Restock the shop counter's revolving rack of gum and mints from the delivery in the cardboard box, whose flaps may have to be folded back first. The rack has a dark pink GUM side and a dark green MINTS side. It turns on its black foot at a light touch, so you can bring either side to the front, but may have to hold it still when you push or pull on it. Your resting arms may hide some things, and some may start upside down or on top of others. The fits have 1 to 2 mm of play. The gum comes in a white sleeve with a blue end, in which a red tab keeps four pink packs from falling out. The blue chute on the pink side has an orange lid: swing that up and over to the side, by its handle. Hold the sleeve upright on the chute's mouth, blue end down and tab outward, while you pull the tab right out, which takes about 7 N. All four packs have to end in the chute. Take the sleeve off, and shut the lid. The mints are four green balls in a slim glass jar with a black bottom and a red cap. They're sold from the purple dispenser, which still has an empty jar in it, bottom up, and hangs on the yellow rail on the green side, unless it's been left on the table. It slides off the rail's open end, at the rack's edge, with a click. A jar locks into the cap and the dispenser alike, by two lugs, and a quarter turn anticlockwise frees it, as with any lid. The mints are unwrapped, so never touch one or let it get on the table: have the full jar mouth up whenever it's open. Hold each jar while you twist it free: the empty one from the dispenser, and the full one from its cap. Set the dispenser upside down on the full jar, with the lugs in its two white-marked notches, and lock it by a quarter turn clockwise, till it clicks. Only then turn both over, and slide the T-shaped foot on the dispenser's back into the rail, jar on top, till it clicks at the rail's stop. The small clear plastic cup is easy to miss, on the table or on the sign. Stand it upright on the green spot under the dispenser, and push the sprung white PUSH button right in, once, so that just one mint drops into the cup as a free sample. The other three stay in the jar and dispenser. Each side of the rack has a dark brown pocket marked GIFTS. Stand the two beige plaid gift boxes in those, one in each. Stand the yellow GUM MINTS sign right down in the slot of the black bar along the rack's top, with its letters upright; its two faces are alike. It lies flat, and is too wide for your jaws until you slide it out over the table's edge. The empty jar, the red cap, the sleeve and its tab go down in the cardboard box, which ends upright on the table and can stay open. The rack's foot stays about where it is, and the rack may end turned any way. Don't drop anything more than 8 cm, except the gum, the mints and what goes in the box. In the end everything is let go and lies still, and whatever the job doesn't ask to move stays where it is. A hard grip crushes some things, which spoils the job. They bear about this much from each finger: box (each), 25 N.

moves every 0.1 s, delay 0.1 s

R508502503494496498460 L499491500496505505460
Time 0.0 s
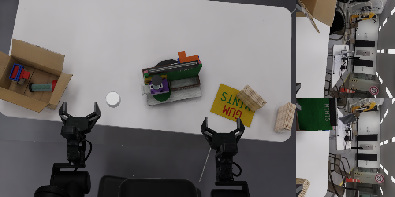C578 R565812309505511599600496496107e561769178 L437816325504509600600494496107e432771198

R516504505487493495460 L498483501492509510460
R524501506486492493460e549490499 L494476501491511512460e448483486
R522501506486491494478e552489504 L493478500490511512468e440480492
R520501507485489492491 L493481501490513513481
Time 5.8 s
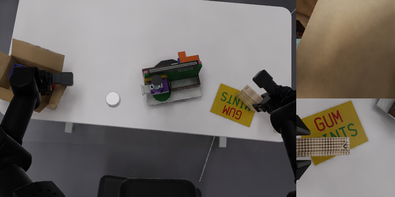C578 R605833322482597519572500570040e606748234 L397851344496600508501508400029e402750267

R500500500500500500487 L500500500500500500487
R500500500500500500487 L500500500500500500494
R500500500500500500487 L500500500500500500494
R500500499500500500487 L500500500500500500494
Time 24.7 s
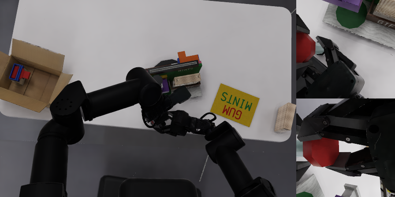C578 R504844307414547521524500597048e573770230 L506833307500600500552500415048e444743288

R499500502501501500460
R499500500500500500465
R500500500500500500473
R500500500500500500473
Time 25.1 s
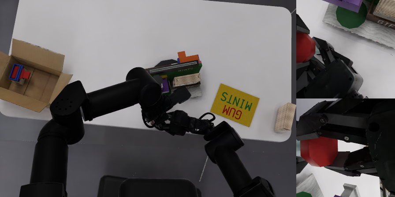C578 R504844307414547522525500597028e573770230 L506833307500600500552500415048e444743288

R500500500500500499473
hold
hold
hold
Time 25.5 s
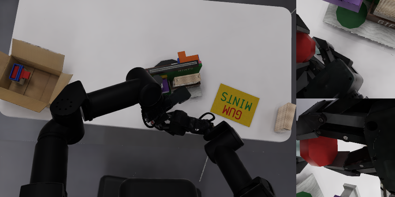C578 R504844307415547522525500597028e573770228 L506833307500600500552500415048e443743288

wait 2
R500500501500507500490 L500500500500494500490
R500500501500514500490 L500500500500488500490
R500501497500516501490 L500501497499479500490
R500501497500517501490 L500501497499473500490
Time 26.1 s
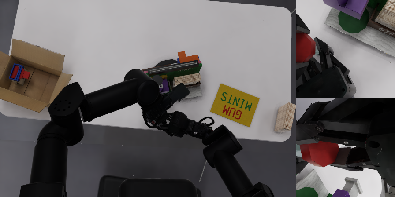C578 R504844309420547536540498592028e574772222 L506832308499600501566502425048e441746286

R500502497499517500490 L499502497499471499490
R500502496499517500490 L500502496499472499490
R500501496499517500490 L500502496499478499490
R499502496499517501490 L499502496499484499490
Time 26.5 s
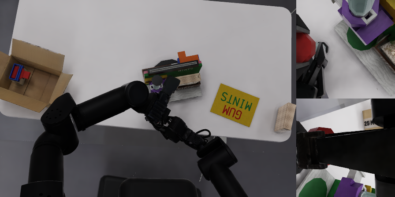C578 R505844309432547556563498578028e573773212 L506832308500600501590501456048e437751282

R498501497499518501490e494502482 L499501497499496500490
R498501497499518501490e493502484 L499501497499506500490e500491508
R499501498500516500490 L500497499500505500490e499489510
R499501499500517500490 L499491501
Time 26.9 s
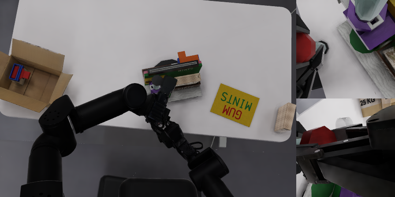C578 R505844309449547572581498559028e569774204 L506832307500600500590500457048e435752281

R499501498499513500490 L499489500
R500504497498508500490 L501489499
R503506498498506500490e502500501 L503489500
R504508497498506499490e504500503 L505488499
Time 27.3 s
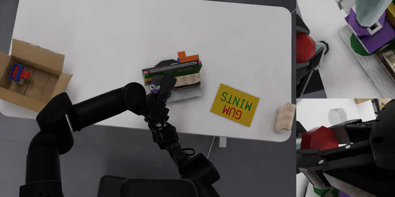C578 R503842310459545579589500546028e565775201 L504830307498600501591502458048e434750283

R506509497498505497490 L506487499e497490508
R507511496497505498490 L507486499e497488509
R502503498499504500490 L501491502
R500500500500510500490 L497497502
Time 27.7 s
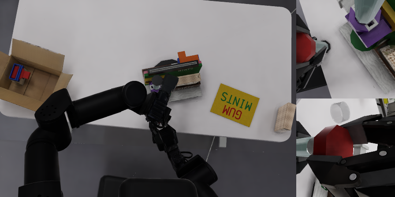C578 R506844309467547582593498538028e564775201 L506825307500600500590500457048e433747285

R501501501500516500490e488502500 L498499500
R497501499500510501490e494501502
R496500499 Le499494504
Le500495504
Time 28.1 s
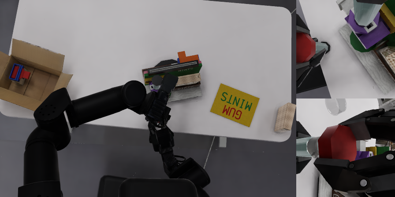C578 R505844309477547585596499527028e562775201 L506825306500600500590499457048e433747285

L498499502
hold
hold
hold
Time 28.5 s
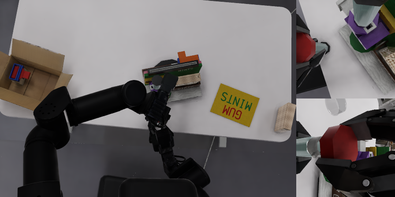C578 R505844308477547585596499527028e562775201 L506825307500600500590500457048e432746286

hold
hold
hold
R500501501 L491489502
R500502501 L481479504
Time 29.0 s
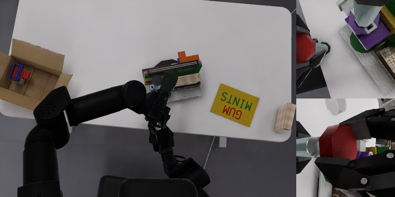C578 R505844309477547585596499527028e562775201 L505824306500600499590500457048e430745286

R500502500500500500523 L474475509
R500502499500500500523e509499507 L472476509
R500501499499500500520e510499509 L475479508e476478506
R500499501500498499506 L475481508e477476506
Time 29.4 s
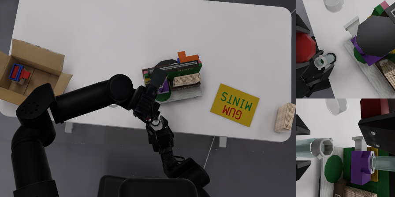C578 R505845309477547585596499527049e563775202 L494814309500600499590499457048e419739287

L471480510
R504495489 L469482510
R507489478 L469483509
R507486470500500501515 L469484509
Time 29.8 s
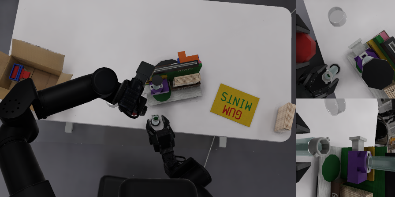C578 R507841304477546586596498527052e568774199 L481807313500600500590500457048e410731287

R505484469501501501515e524492481 L469485510e478479497
R503476476504502502509e520492484 L468488510e480479497
R500469484506501502500 L467489510
R500480490504501502500 L479493506
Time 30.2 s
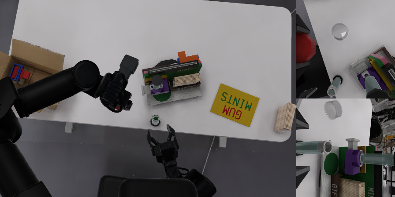C578 R508831297479541589597498524064e573772193 L470803316500600500590500457048e403726285

R502482502504501502500 L481495505
R505476513505502502500 L476494506
R504478513504502501500 L478495507
R502485519504501501500 L476495509501498502490
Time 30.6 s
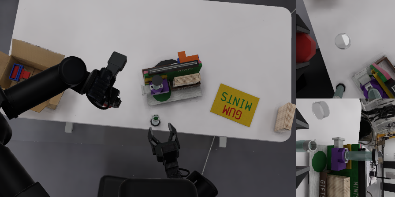C578 R510823300480534592598499522064e574771192 L462801318500600500590500457048e398723283

R501488525504501501500 L470496509501498503490
R500489533504502502500 L465496510501497503490
R498492534504502502500 L465497510501496503490
R497496534504501501500 L464499510501496503490
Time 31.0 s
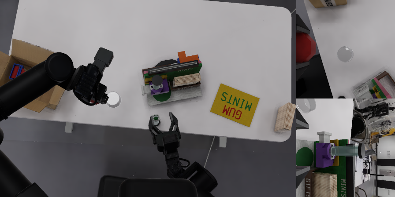C578 R510820312481529594598499520064e571773198 L450799321496600501591504460048e393720280

R495499534503501501500 L464500510501497503490
R495502534503501501500 L464501510501497503490
R494503534503501501500 L465502510501497503490
R497502521 L465503509501497503490
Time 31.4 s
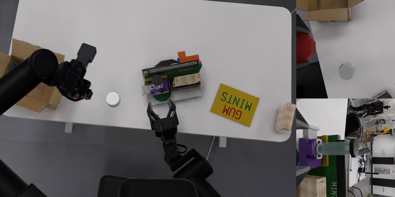C578 R509821325482525595598499518064e566775206 L436800325492600501592508463048e389718277

R498498508 L466503509501496503490
Re510498510 L465505509501496503490
Re511498511 L465507508501497503490
L466508507501496503490
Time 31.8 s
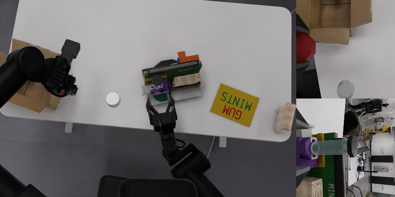C578 R508821327483524596598499518064e565775211 L422802329488599503594512467048e387717275

L466509506500496503490
L466511506500497503490
L467511506501496503490
Re508498508 L467512506500496504490
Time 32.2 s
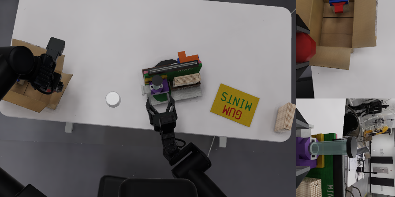C578 R508821327483524595598499518064e567775212 L409806332484599504594516471048e386718274

Re508498509 L467514506500496504490
L469515505501496504490
L469517504501496504490
L470519504500496504490
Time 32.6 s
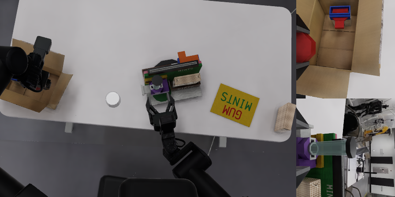C578 R508820327482524595598499518064e568774213 L396811336479598505595522477048e387719274

L472520504500495505490
L475524503501494506490
Re506498507 L477527502501494506490
Re506498507 L487532499500496504490
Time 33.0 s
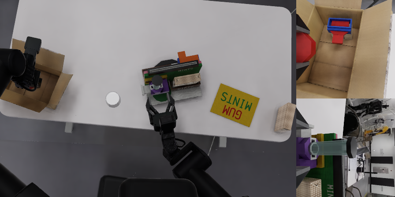C578 R508821327483524595598500518064e569774214 L385820339471596505594529485048e390722276

L496535498
L500537496
L499534496
L499523496
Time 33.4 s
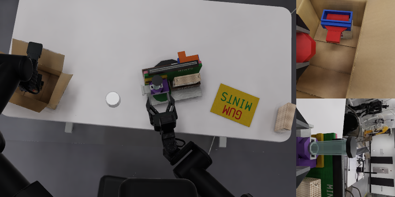C578 R508821327482524595598499518064e570774215 L385834339470595505594530486048e396729278

L499519497
L498519498
Re505498506 L499518497
Re505498507 L499515497
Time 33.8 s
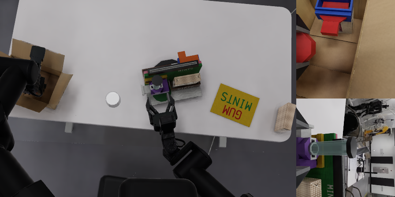C578 R508821327483524595598500518064e570774216 L385840339470595505594530486048e399732280

L499510498
L499509498
L499509499
L499509498
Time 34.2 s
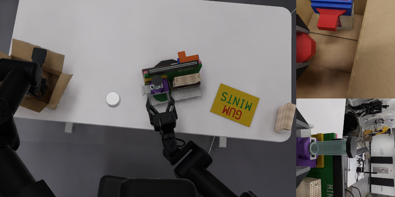C578 R508820327482524595598499518064e571773217 L385844339470595505594530486048e402734281

L499509498
L498509498
L499507498
L499503498499500501514
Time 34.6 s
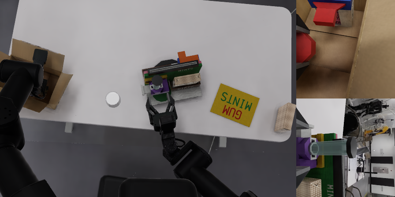C578 R508821327483524595598499518064e571773217 L385847339470595505594530486048e405736281

Re503499504 L499501498499500501514
Re503499504 L499501498500500500512
L498501499
L498501499
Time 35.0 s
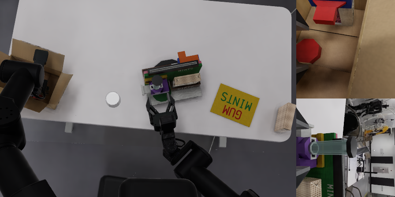C578 R508821327483524595598499518064e572773218 L384847338470595505594531486061e405736281

hold
hold
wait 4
R498502512 L500489500
R496505523501501499500 L500479500
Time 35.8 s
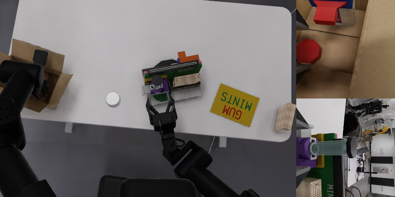C578 R508822328482525595598499518064e570773219 L384846337469595504594531486061e403735281

R495502527 L500470503
R495502523 L501468504
R496502519501501500500 L501472504
R497501512 L501477503
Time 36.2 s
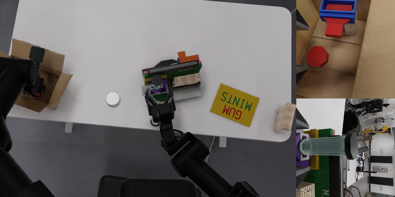C578 R507823337484523596599498517064e566773225 L384835338469595504594531486061e396730279

R497499507 L501481502
R498499504e501497509 L501484503
R498499504e502497510 L502487503
R498499503 L502489502
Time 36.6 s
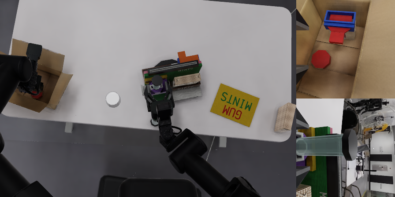C578 R506823339484523596599498516064e564773228 L384829338469595504594531486061e393726277

R499500502 L501491502
R499501502 L501491502
R499500502 L502491502
R498500502 L502491502
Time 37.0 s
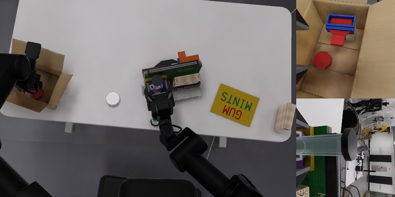C578 R507824340484523596599498516064e564772230 L384826338469595504594531486061e392725277

R498500501499500500460 L501494502
R498500500499500500460e502498505 L501496502
R499501500500500500460e502498505 L501498501
R501501500500500499460 L501498501
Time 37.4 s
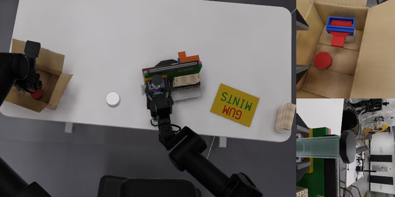C578 R506823340484523596599498517048e564772231 L384825338470595504594531486061e391724277

R501501500499501500460 L501498501
R501501500500501500460 L502498502
L501499501
hold
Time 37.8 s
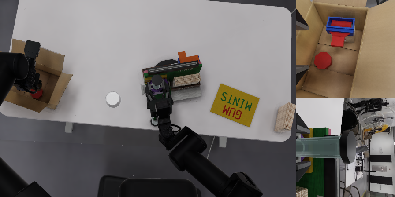C578 R506823340484523596599498517048e564772231 L384825338470595504594531486061e391724277

hold
hold
R503500497500494500490
R506500494500488500490
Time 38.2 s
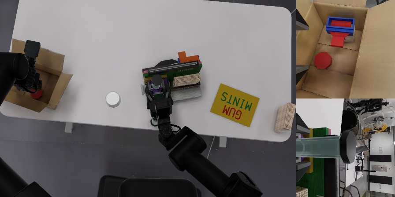C578 R506823340482523596598498519048e566771231 L384825338470595504594531486061e391724277

R508500492500486500490
R508500493500486499490
R509500494500486499490
R509500494500486500490
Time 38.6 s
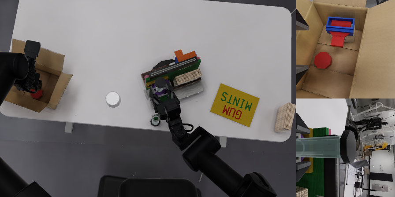C578 R509823337462523590592498539048e575769230 L384825338470595504594531486061e391724277

R508500494500488500490
R507500494500489499490
R502500495500493499490
R497500495501497499490
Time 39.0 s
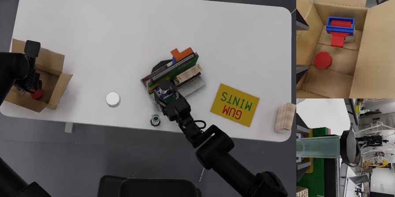C578 R511823335449524583585498552048e581767230 L384825338470595504594531486061e391724277

R493500493
R490500491
R482500487
R475500482
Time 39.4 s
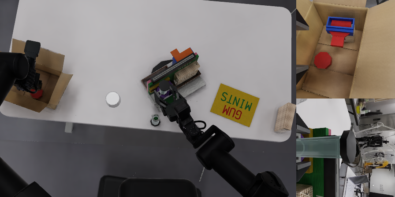C578 R511823334451523584586496551048e581767230 L384825338470595504594531486061e391724277

R469500477499497502490
R466500476499497502490
R470500479500497501490
R476500483
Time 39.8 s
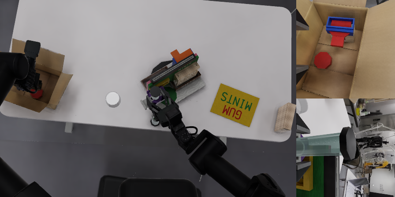C578 R502823328450523584586497552048e579768228 L384825338470595504594531486061e391724277

R480499486
R482499486499497501490
R480499485499496502490
R483499487500497501490
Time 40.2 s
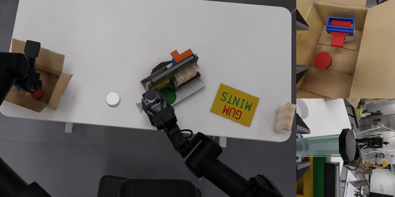C578 R498823325450524583585497552048e578769228 L384825338470595504594531486061e391724277

R486499491
R487499491
R487499491
R487498492
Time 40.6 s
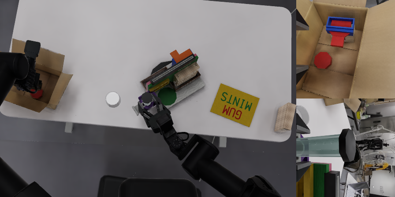C578 R495823324450524583585497552048e577770227 L384825338470595504594531486061e391724277

R489498493
R492497496
R493496498
R494495499
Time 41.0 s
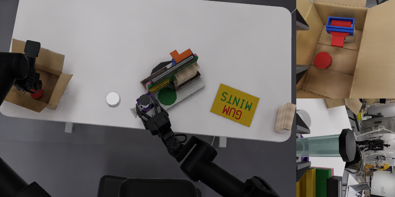C578 R494824322450524583585497553048e577770227 L384825338470595504594531486061e391724277

R494495499
R494495499
R495496499
R497497499
R498498499
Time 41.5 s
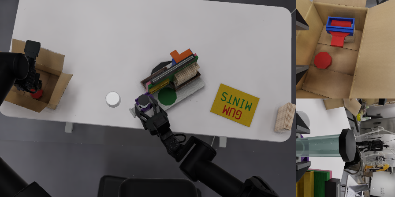C578 R493823322449524583585497553048e576770227 L384825338470595504594531486061e391724277

R499499500
hold
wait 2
R501489490502501498490 L511490496503503498500
R501477480504501496490 L522480492506506497500
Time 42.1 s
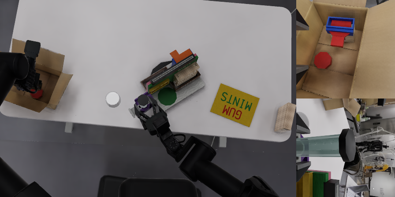C578 R492821321450523583585495552048e578769226 L387823338471595507594530485061e389723275

R501473474505500495490 L521480489506506496500
R503474475506500494490 L518484489504506496500
R503474475506500493490 L517486490504505497500
R502484483504500496490 L511491494503503499500
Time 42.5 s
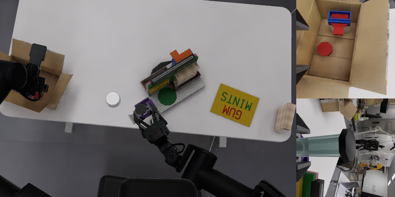C578 R493810311452520586584483551048e586767222 L395815335478596517594526479061e381719267

R503482485506500494490 L513491492504504498500
R507476483510502489490 L521487490506506496500
R504480487507501492490 L515490490504505497500
R506489496508500492490 L516491490504505497500
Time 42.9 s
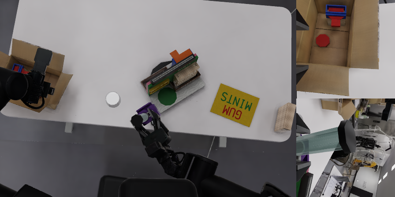C578 R493801305455516588582470548048e591765220 L402811331483596524594523475061e377716261

R511492502512501488490e505498498 L524489489507507496500
R513497510513502486490e502499501 L530488486508509495500
R513502515513503486490 L529489484507509495500
R514509521513502486490 L529492484507509495500
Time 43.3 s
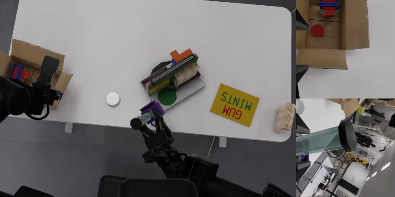C578 R498800308459508591575446538048e592764221 L414805328493593536592520467061e373713255

R512511523514501487490 L530494484507509495500
R513514523514502486490 L531496482507508495500
R512515521513502486490 L532497482508508495500
R512514516513502486490 L532499481507509495500
